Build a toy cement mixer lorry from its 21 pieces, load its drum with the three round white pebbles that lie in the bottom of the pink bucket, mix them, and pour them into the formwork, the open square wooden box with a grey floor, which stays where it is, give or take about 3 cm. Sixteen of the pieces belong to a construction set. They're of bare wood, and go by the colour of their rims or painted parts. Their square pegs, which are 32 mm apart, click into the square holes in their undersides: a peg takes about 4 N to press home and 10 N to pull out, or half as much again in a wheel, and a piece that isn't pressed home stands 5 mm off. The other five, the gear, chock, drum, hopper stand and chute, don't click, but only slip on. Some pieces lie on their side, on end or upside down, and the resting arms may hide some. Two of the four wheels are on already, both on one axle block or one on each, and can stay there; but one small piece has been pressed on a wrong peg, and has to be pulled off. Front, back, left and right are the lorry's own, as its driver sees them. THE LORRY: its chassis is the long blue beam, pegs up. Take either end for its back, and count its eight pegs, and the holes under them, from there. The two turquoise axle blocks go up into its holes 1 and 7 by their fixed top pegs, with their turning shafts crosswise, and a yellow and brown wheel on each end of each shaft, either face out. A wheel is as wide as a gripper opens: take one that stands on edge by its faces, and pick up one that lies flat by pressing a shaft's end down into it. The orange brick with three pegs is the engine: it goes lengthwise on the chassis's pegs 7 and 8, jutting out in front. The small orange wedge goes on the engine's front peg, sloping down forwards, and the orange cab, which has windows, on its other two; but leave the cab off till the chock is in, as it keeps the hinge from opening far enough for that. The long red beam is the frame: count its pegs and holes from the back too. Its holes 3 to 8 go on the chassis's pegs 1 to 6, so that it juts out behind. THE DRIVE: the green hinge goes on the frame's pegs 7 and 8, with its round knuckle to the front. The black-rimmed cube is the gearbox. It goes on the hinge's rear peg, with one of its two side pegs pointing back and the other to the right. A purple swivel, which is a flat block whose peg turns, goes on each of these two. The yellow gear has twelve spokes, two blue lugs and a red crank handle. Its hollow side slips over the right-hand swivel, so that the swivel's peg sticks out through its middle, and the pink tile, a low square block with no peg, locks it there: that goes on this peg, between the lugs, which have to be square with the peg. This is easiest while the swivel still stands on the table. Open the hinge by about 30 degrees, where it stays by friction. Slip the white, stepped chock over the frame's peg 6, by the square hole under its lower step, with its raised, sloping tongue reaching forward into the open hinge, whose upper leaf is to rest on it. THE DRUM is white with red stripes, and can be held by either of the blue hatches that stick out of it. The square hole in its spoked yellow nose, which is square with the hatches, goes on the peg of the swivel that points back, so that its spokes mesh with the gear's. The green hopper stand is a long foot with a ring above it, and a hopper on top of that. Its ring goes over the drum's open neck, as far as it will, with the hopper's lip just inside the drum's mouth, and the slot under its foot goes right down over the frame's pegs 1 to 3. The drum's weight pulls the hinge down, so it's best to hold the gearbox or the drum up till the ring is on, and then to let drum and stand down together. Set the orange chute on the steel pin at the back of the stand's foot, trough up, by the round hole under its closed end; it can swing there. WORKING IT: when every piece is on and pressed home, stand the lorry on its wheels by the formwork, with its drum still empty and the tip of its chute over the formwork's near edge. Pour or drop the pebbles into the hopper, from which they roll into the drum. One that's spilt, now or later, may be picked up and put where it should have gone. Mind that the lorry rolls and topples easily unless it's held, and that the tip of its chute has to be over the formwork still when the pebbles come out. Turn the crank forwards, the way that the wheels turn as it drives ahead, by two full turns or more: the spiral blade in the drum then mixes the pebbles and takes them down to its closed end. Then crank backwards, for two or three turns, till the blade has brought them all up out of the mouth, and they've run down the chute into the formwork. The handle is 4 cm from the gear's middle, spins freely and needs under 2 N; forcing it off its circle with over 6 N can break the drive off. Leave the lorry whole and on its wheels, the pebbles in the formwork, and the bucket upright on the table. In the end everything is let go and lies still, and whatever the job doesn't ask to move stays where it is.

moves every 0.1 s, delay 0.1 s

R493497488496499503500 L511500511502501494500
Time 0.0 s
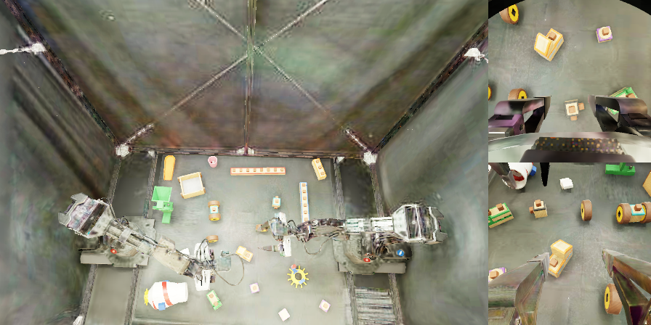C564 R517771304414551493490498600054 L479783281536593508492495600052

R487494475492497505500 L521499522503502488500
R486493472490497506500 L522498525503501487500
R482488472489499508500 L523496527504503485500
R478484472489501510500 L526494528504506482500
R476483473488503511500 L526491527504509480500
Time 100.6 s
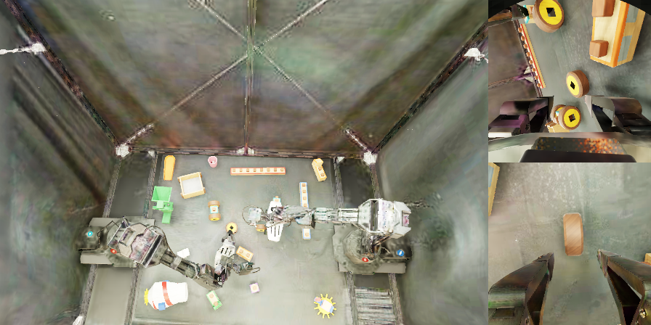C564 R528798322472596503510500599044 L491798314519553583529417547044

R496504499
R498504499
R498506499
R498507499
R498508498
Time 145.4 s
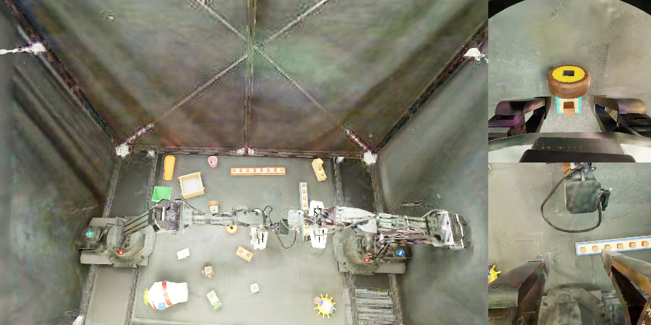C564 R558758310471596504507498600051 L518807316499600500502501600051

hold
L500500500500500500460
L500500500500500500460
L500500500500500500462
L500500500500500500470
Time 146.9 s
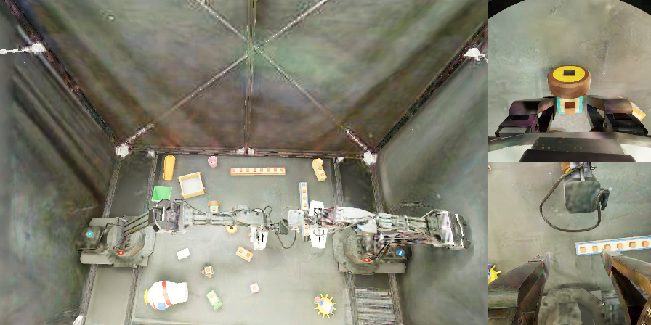C564 R558758310471596504507498600051 L518804315499600498502502600031

L509466483490502483490
L508471481489502481490
L510477477489500479490
L513480473489499479490
L515485470490497479490
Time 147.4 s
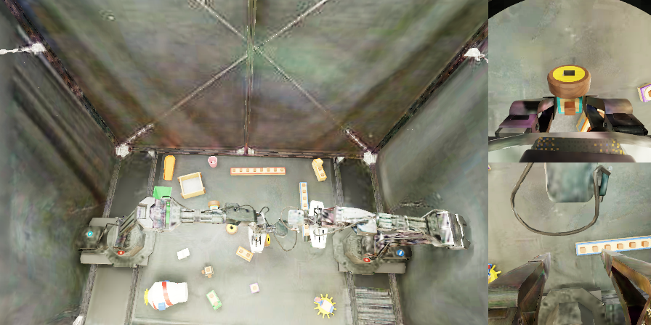C564 R558758310471596504507498600051 L522796306521597484505515599031

L517488466491496478490
R495506498498493498500 L516489467492494478490
R490513494496485496500 L514489469493492479490
R486516493494481496500 L511487477494490479490
R485516493493481497500 L508487483495489480490
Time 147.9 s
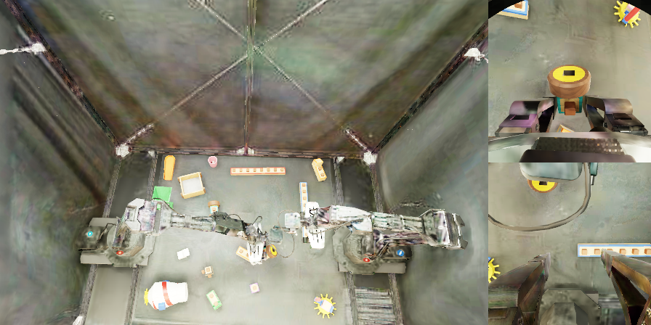C564 R555761308475597495491502600051 L528795293552582477501527596031

R484516494492482498500 L504487492497487481490
R483516494491482499500 L501487498498485482490
R482516494490482501500 L496488505500484483490
R482516495490482503500 L493488511502483484490
R480515497490483505500 L487489517503482486490
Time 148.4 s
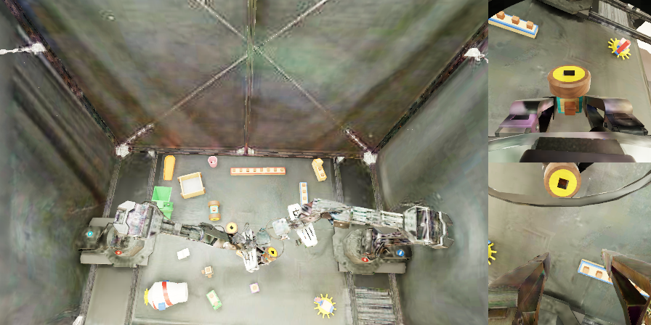C564 R548769305481595476461515591051 L529793292574566490486530594031

R480515498490483506500 L483489521505482487490
R479514499490484508500 L478491526507482488490
R478514500489485509500 L475491529508481489490
R478514503490487511500 L470492531509482491490
R478514504490488511500 L468492532510482493490
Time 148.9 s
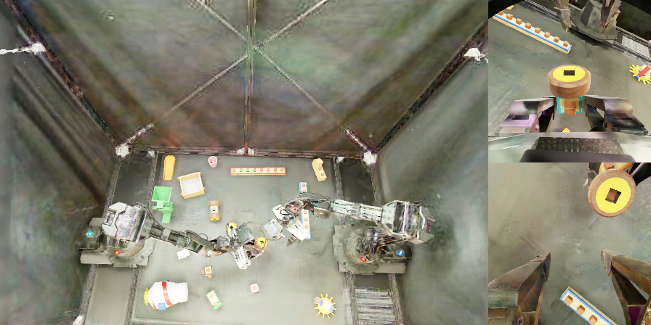C564 R539777305479588456436521574051 L519791302583553518464526590031

R484508504493492509500 L475494524507488496490
R484508504494493510500 L474495524508488496490
R482510506494492513500 L470495526510487496490
R485508506494494510500 L475496521509489497490
R483510510494494512500 L475499520510489498490
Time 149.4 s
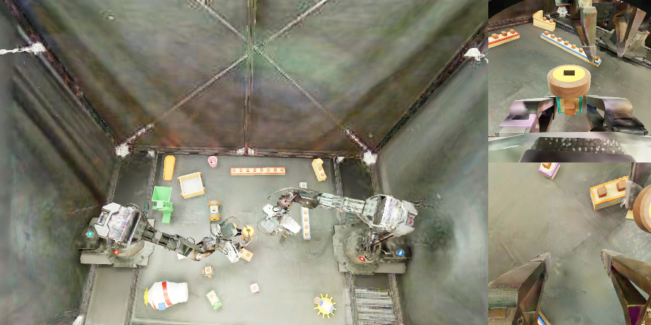C564 R532783307473579445423516562051 L508790313580544540448519583031

R479512512495493516500 L473502523513486498490
R477516518495494519500 L469504523516484499490
R476516521496495520500 L467507521517484501490
R479516523497497519500 L471508517514487501490
R482514522499499517500 L476509514512490502490
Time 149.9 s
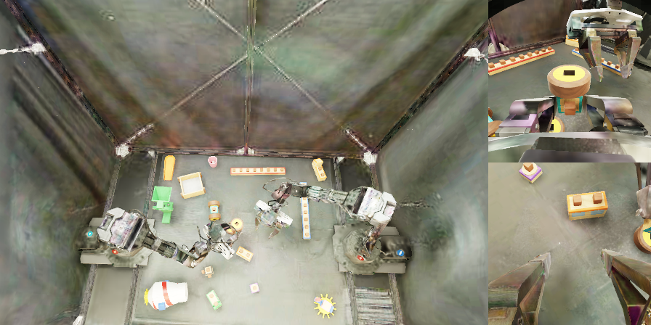C564 R523791315460567438414496551051 L498789321570532564431507572031

R485510519499500515500 L481509512509493502490
R488507516500501512500 L487511507506496502490
R491504513500501509500 L491511505504498502490
R494503510500501508500 L493511503503499502490
R495501509500501507500 L494509503503500502490
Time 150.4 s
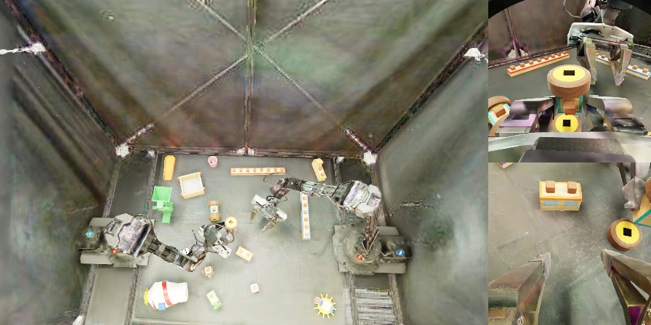C564 R518796321450560438416482551051 L494792323566527570427502568031

R496500508500501506500 L495508502
R496500508500501505500 L496507502
R496500507500501505500 L496507502
R496499507500501505500 L495507502
R498498505500501504500 L495506502
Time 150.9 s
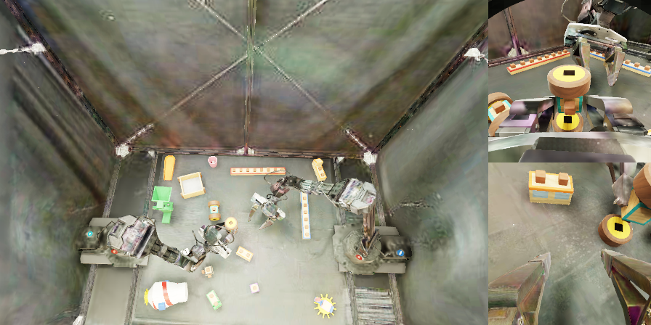C564 R516799324445557438417475550051 L494794323566527571427501568031

R499497504 L495505502
R500495501 L496504502
R500495501 L496503502
R500495501 L495504502
R500495501 L496503502
R500496501 L496502501
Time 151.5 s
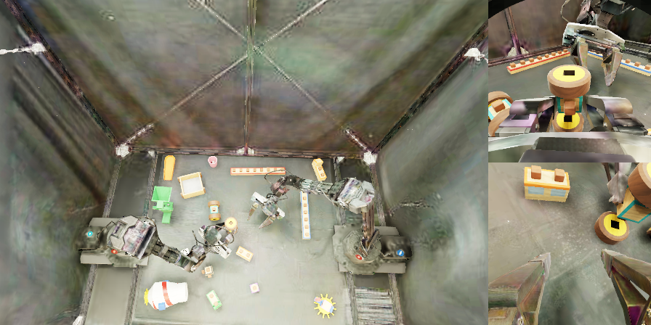C564 R516799325444556439418474551051 L494795323566527571427500568031

R501496499 L497501501
R500497499 L498501501
R500497499
R501498499
R500498500
R500497499
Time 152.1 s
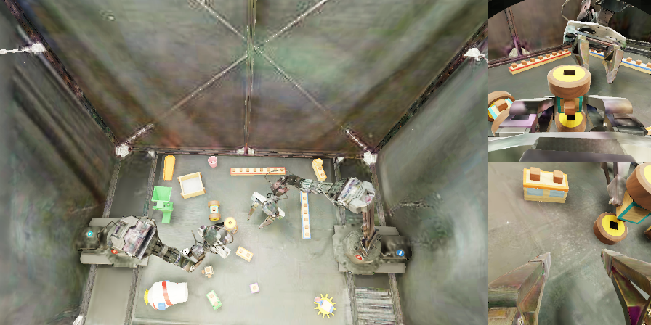C564 R515799325444555439418474551051 L493795324565527571427499568031

R501499500
hold
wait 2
R499499500495504496500 L501502501500499500490
R497499502490509491500 L501505502499498500490
R496499505487513488500 L501506502499497501490
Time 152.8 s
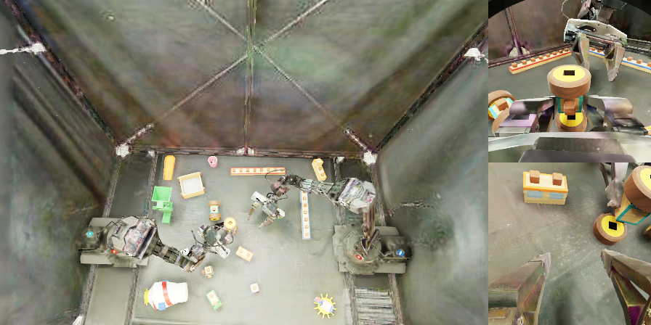C564 R516798325443555439419478554051 L493796324565527571427498568031

R494499507488513488500 L503505502498497500490
R492498507488513489500 L505504501498497500490
R492499507488513489500 L505504502498497500490
R492500508487513488500 L504502501
R492501508487513488500 L503501501
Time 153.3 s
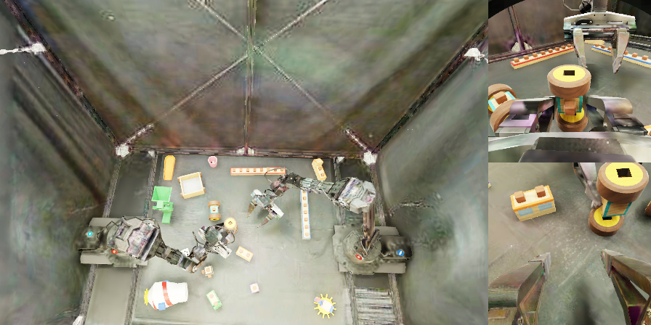C564 R514797326442554439430504571051 L493798324562529573424499565031

R493503508487513488500 L503500501
R493503508487513488500 L503498501
R493503508487513488500 L503499501
R492503508487513488500 L503498501
R492502508487513489500 L502499502
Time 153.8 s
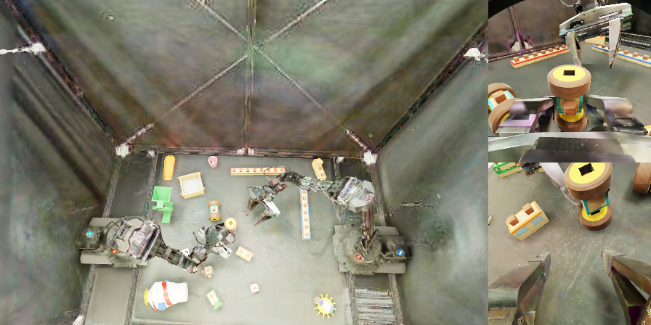C564 R512796329440553441451534580051 L493799324562529573424499565031

R492502508486513489500
R492502509487512489500 L501499502
R492502509487512489500
R492502508487512488500
R492502508486512488500
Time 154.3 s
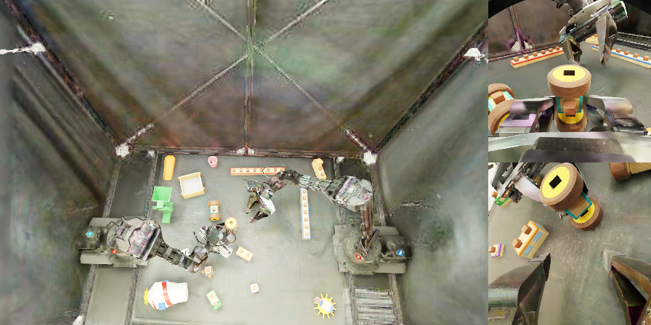C564 R510795331438552442476558578051 L494798324562529573424499565031

R492502508487512489500
R493503508487512489500
R493502509487512489500
R492502509487512489500
R492502509487512489500
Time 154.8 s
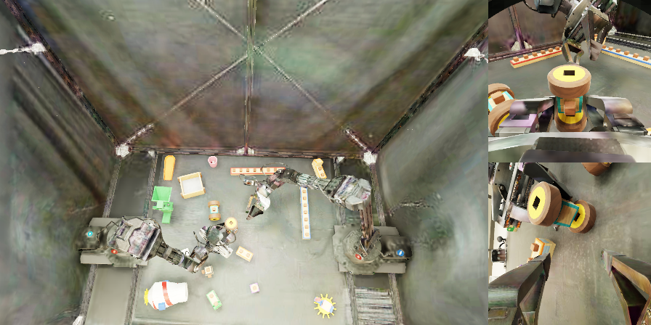C564 R508794333437552442502576565051 L494798324562529573424499565031

R492502509486512490500
R494503507491508494500
R495503506497504498500
R496503504
R496503503
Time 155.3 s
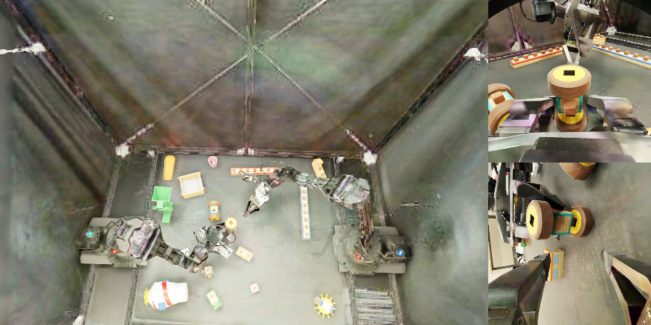C564 R506793334435550443516582555051 L494798324562529573424499565031

R497503504
R497503503
R497503502
R498502502
hold
hold
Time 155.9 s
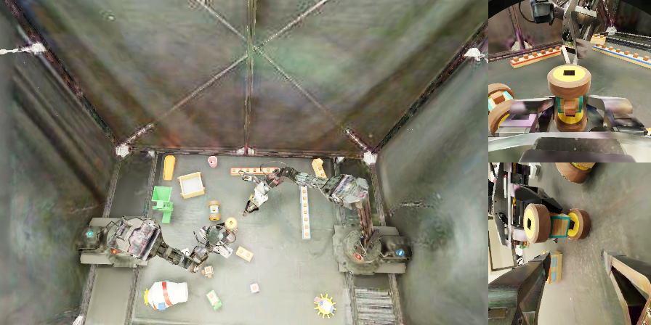C564 R506794335435550443516582555051 L494798324562529573424499565031

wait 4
L499499498501502499490
L499499497501504499490
L499500497501503499490
L498500499
L497500499
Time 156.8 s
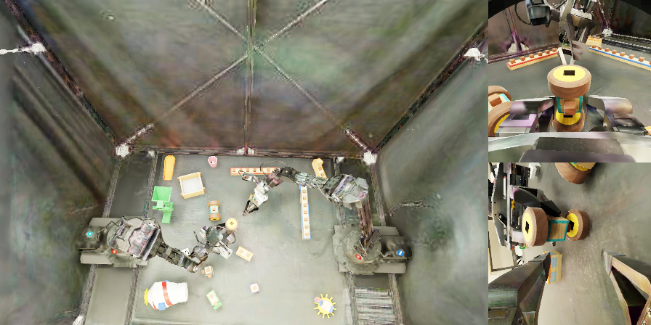C564 R505794335435551443516582555051 L494798324564527572426500567031

L497501499
L497501499
hold
hold
hold
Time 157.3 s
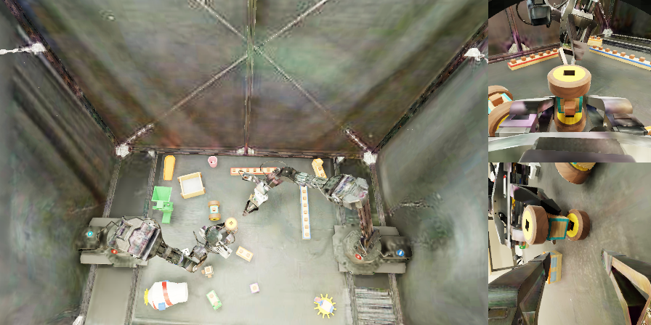C564 R505794335435551443516582555051 L494798324564527572425500567031

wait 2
L500502499
L500502499
L499503499
L499505500
L499506500
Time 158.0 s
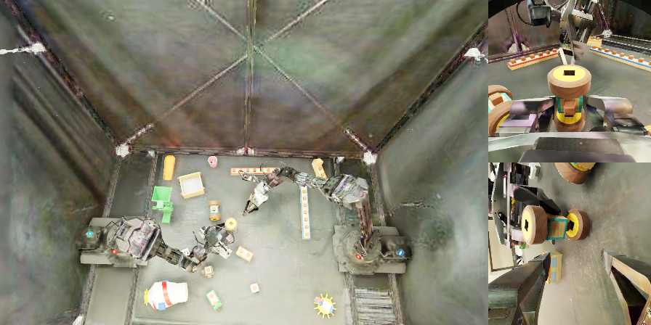C564 R505794335435551443516582555051 L494798323565527571426501567031

L499507500
L499506500
L500504500
L500504500
L499504500
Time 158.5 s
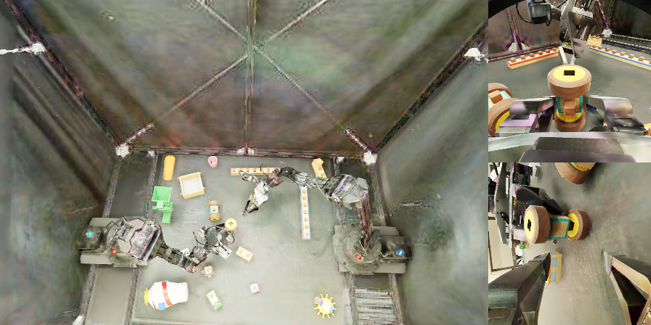C564 R505794335435551443516582555051 L494799324565527571426500567031

L499504500
L500503500
hold
hold
hold
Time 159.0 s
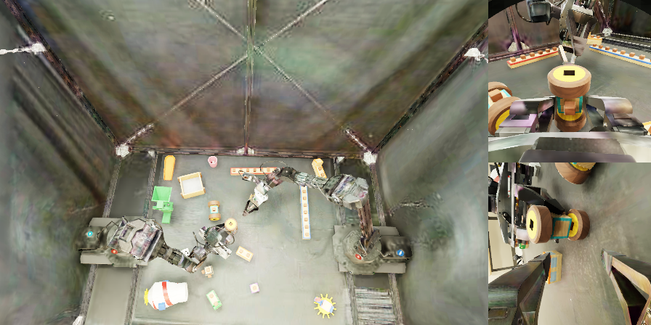C564 R505794335435551443516582555051 L493800324564527572426499567031

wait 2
L500503500
L501506500
L499509501499500501490
L498511501498500502490
L498509501
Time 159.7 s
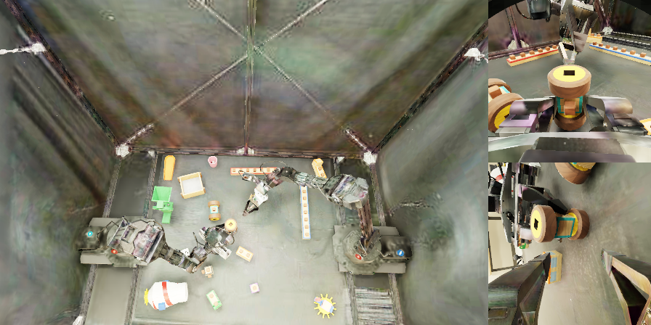C564 R505794335435551443516582555051 L493802324564528571426499567031

L497509501498500503490
L496512501498499504490
L496515501497499504490
L495518499497500505490
L495518500497500505490
L500500500500500500490
L500500500
hold
L499502501
R517485494505495495500 L500488500
R533470490511491491500 L501473500
R539462490514491491500 L507470499500503502490
R539466492514493492500 L510474498501506502490
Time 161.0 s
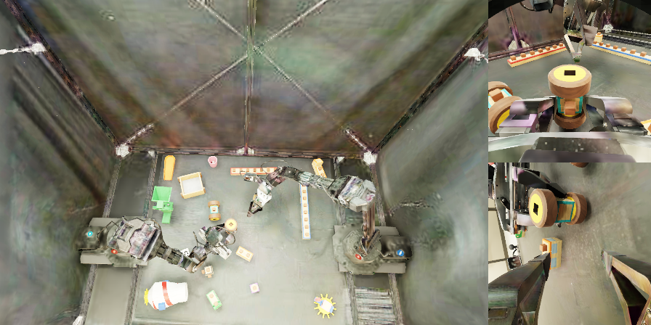C564 R513787333444561444518575563051 L494797323564530570427498568031

R536475494513494492500 L511481498501507503490
R536477496513496492500 L514486500502509504490
R538479499514497491500 L516489499503512506490
R535481499513498492500 L516491500503511506490
R536482501513500492500 L516490499504512506490
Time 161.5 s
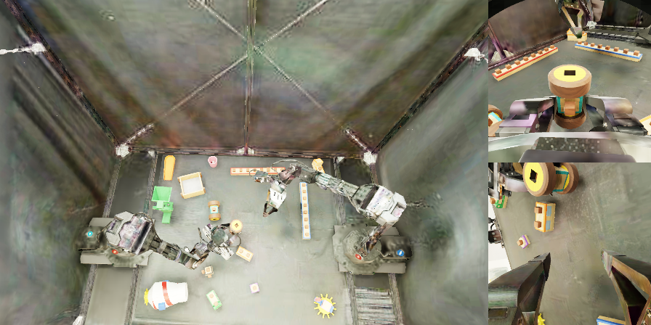C564 R529777332456578455522558578051 L499795321571535561438488578031

R538483503514501492500 L517490498504513506490
R534485503513501493500 L516489499504511505490
R534486505513502493500 L516487499504511504490
R536487507514503492500 L517486498505513504490
R532488507513503493500 L515486498505511503490
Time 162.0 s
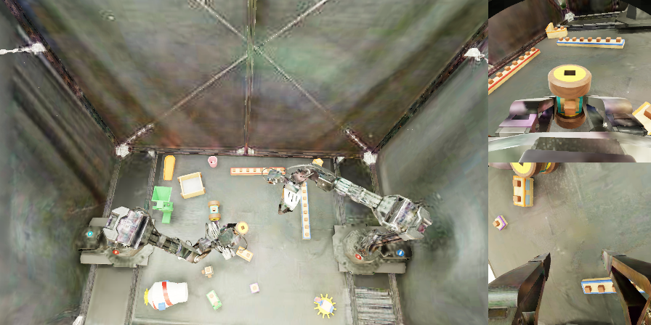C564 R543769334465590473529538588051 L504795319576542549457476587031

R533489508513504494500 L515486499506511504490
R536488510514505493500 L514485499506513504490
R531489509513505494500 L513485500505511503490
R532490511513506495500 L513485501506511503490
R535490511514508494500 L513485500508512504490
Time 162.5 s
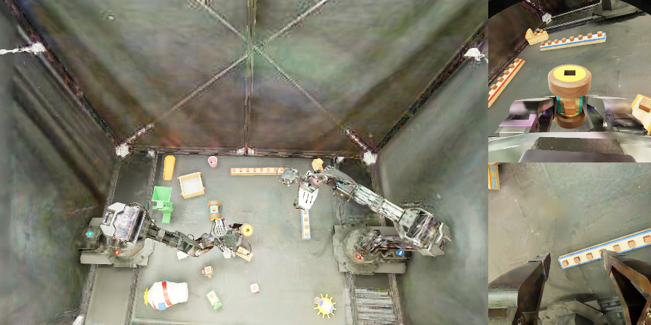C564 R557763338472596494537517592051 L508795318580546539476465591031

R530491510512507495500 L512484500506511502490
R531490511512507496500 L514485499506511502490
R533489512514508496500 L516487498508512503490
R529491511512508496500 L515487498507510502490
R516497507507505497500 L517489497508511503490
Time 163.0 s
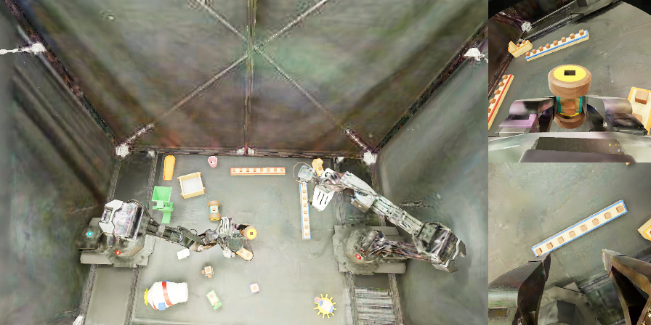C564 R570757342477596514546498589051 L511794317581550530495455589031

R506503503502502498500 L520490496510514504490
R502505502 L520492495511516505490
R501505501 L519494495511516505490
R500505501 L519495497512516505490
R500505501 L518496498512516505490
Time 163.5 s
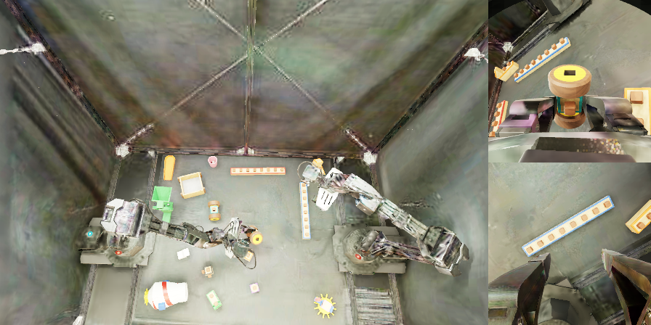C564 R572756343478596519548493588051 L518794313582555517523441577031

R500504501 L517497499512516505490
R500503501 L516495500512516505490
R500503501 L515494501513516505490
R500502501 L515494502513516505490
L514495503512515504490
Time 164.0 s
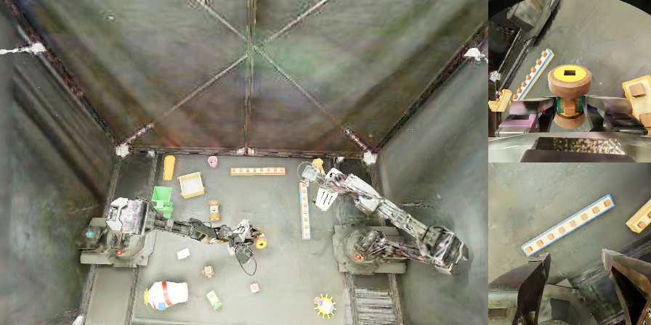C564 R572757343479596519548493587051 L522795311579561508547433557031

L513495504512515504490
L513494505513516504490
L512495506513516504490
L511494507513516504490
L510494509513515504490
